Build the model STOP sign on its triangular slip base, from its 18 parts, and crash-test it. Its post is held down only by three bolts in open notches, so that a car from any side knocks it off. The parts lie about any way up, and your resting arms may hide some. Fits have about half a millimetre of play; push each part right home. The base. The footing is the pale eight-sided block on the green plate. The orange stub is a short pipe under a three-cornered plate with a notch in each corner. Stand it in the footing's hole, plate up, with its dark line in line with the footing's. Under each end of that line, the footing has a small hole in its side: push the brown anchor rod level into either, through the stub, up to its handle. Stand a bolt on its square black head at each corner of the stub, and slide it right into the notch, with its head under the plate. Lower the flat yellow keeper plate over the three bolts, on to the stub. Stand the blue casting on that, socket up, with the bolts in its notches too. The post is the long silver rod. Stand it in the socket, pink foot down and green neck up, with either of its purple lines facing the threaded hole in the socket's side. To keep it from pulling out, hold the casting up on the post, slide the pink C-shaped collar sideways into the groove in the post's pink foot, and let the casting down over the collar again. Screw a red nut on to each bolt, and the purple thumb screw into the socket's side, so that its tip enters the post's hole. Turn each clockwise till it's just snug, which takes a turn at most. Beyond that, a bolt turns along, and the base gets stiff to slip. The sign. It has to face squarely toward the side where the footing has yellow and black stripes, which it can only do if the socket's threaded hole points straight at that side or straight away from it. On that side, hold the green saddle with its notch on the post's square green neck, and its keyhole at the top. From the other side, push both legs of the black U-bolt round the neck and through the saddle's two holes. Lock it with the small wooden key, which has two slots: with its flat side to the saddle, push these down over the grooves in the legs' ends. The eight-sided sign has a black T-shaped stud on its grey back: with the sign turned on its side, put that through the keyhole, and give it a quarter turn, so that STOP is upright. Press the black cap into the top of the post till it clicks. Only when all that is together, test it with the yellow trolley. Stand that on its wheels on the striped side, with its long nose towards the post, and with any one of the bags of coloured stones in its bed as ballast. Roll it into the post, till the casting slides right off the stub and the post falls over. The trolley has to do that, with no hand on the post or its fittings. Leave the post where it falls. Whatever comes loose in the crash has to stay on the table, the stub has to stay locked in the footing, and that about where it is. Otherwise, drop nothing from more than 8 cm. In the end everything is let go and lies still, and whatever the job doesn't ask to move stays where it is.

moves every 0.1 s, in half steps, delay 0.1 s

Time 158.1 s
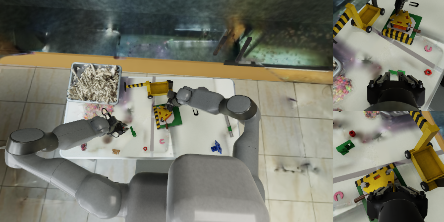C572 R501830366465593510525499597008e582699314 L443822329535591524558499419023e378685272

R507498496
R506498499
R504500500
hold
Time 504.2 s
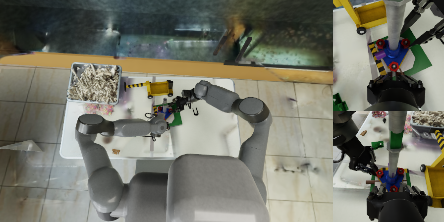C572 R507822359442581488478499598043e593701310 L497839342508593535598499479010e416725300

R473500496493488526500 L500496509
R482504496497492515500 L500496509
R485514497 L500496509
R483514493 L500496509
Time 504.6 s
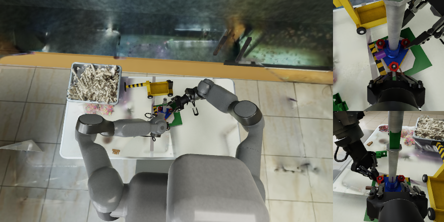C572 R503822359432571481472499596048e590709309 L497839342508593535598499479010e416725300

R483514493 L500494509
R488512495 L500496509
R488510495 L500496509
R486510494 L500496509
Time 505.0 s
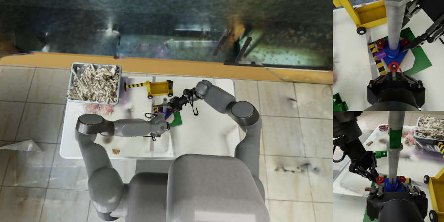C572 R501824358432571481472499596048e588711309 L497839342508593535598499479010e416725300

R486512494e493522495 L500496509
R488512495e495522494 L500496509
R491506496497500504460 L500496509
R498504496498500501460 L500496509
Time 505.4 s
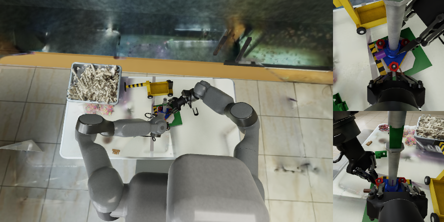C572 R499825358432571481471498596044e587713309 L497839342508593535598499479010e416725300

R498502496500500500461 L500496509
R497502499500500500468 L499496507
R499502498500500500468 L501496506
R499502498500500500467 L501496506
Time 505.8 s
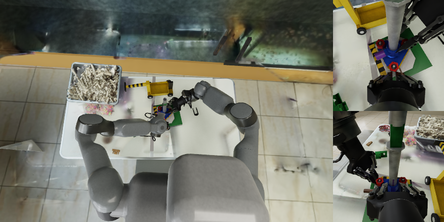C572 R499825358432571481472499596033e587714308 L497839342508593535598499479010e416725300

L501496506
L501496506
L501496506
L501496506
L501496506
L501496506
L501496506
L501496506
R498502496 L501496506
R500502496 L501494506
R499502494 L502494508
R499502494 L502494508
R500502491 L502494508
R500502491 L502494508
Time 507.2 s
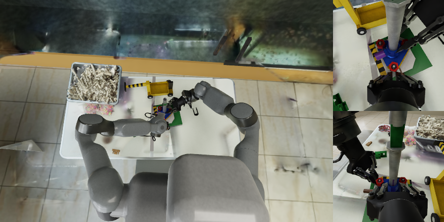C572 R499825358432571481472498596033e587714308 L497839342508593535598499479010e416725300

R500502491 L502494508
R501502488 L502494508
R501502488 L502494508
R501502488 L502494508
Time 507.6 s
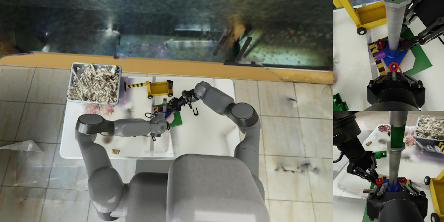C572 R499825358432571482472498596033e588713308 L497839342508593535598499479010e416725300

R500502487 L502494508
R502500486e508508494 L502494508
R502500486e508508494 L502494508
R500500500500500500490 L500500500500500500500
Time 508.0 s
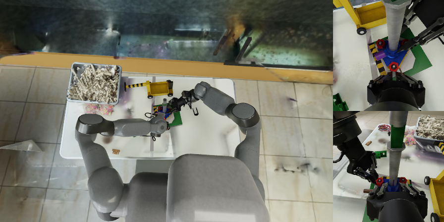C572 R499825358432571482472497596033e589714308 L497839342508593535598499479010e416725300

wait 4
R501500497 L501498502
R502500495 L502498504
R501500493498498501490 L500498504
R501500493 L501496506
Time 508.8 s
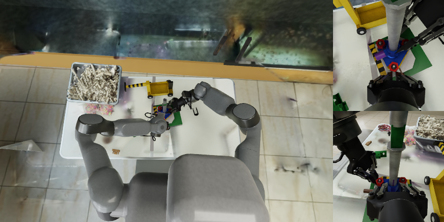C572 R499825358432571483472497596033e589714308 L497839342508593535598499479010e416725300

R502500490497496499490 L501496506
R502500490497494499490 L502496508
R502500490497492499490 L500496509
R500500491498494501490 L500496509
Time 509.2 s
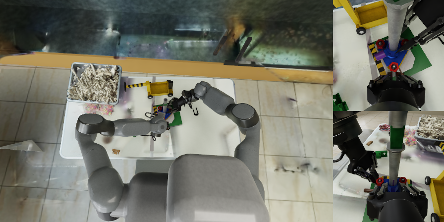C572 R499825357432571481471498596033e588714308 L497839342508594534598499479010e416725300

R501502488498494501490 L500496509
R501502488497494499490 L500496509
R501502488497494499490 L500496509
R501502488497494499490 L500496509
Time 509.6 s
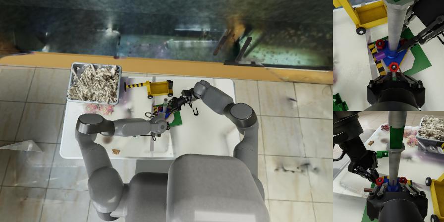C572 R499825357433571479468498595033e586715308 L497839342508594534598499479010e416725300

R503502487497494499490 L500496509
R503502487 L500496509
R503502487e504508495 L500496509
R503502487e506508495 L500496509
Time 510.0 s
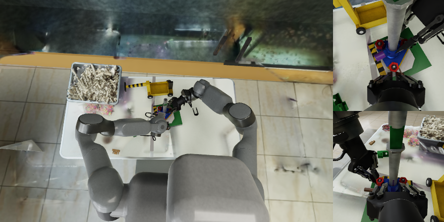C572 R499825357433571478467498594033e585715308 L497839342509594534598499479010e416725300

R503500487 L500496509
R503502487 L500496509
R503502487 L500496509
R503502487 L500496509
R503502487 L497496499
R503502487498500501490 L496496488
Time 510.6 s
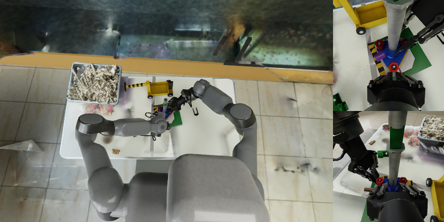C572 R499825357433571478466498594033e586716308 L497839342508594534598499479010e416724300

R503502487 L497484486502512499500
R503502487498502501490 L496476479502522499500
R501502488 L494466480503530496510
R502502490500500500490 L497466481503534496510
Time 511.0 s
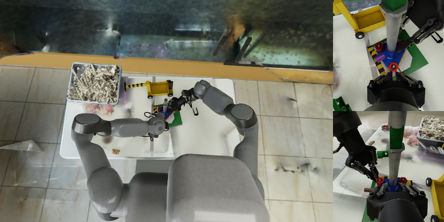C572 R499825357433571479468498595033e587716308 L497834341513592536595498469011e412721300

R502502490 L495478487502522499507
R502502490500500500490 L501486488502524499507
R502502490 L501490488501534497506
R502504490 L494496497504536498508
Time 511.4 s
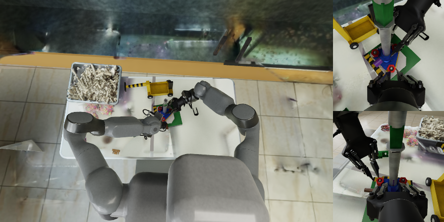C572 R499825357432571480469497595033e588716307 L498829341523590536587497450022e407715299

R502504490 L492502502504536498505
R502504490 L490508494500522500500
R502504490 L487508500501518502505
R502504490e508508494 L497508495502528499500
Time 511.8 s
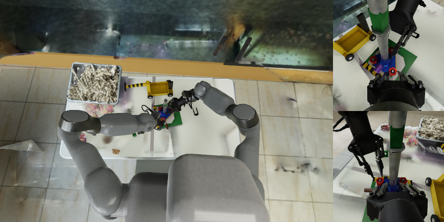C572 R499825357432571480469497595033e589716307 L499827343533589533574498433028e405710299

R502504490e508508494 L491508500502522499500
R502502490 L488508499500520500500e504474512
R503504492 L493508499502528499500e508472516
R501504493 L493506504503522501500
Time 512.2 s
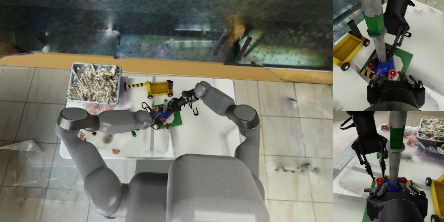C572 R499825357432571480469497595033e589716307 L499827344540587529560499420031e405706301

R501502493 L489510497499508503500
R501502493 L496508488
R501504493 L497508486
R501502493 L495508487
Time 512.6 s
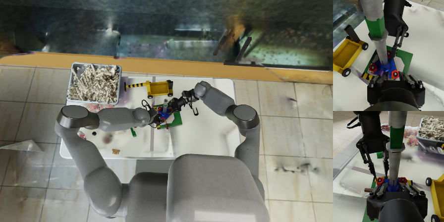C572 R499825357432571480469497595033e589716307 L499827346542587527555500416031e405704302

R501502493 L495508487
R502502495 L497506490
R500502496 L498506492
R500502496 L499504494
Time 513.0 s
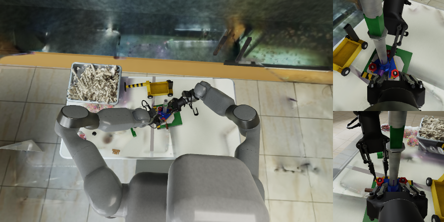C572 R499825356432571480469497595033e589716307 L498827345542587527555500416031e405704302

R500502496 L500502496
R500502496
R501502497
R501502497
L502502499500502500506
R500502500 L504504500500504500506
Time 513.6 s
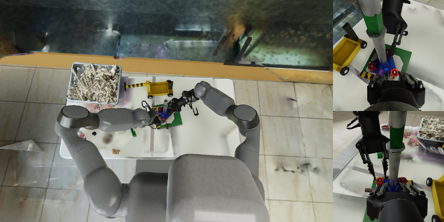C572 R499825356432571480469497595033e589716307 L498828344542587526554499416032e405704302

L503510501
R498504501 L501512502
L498510501
R499502503 L501508502
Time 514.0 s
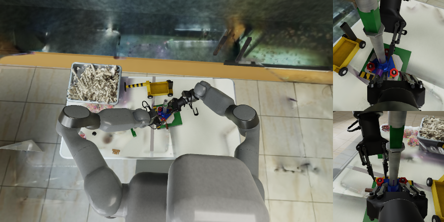C572 R499825356433571479468497595033e589717307 L499829344542587525553499415036e406705303

R499502503 L501510502
R499502503 L500508500
R499502503 L500504500
R499502503 L501502502500500500464
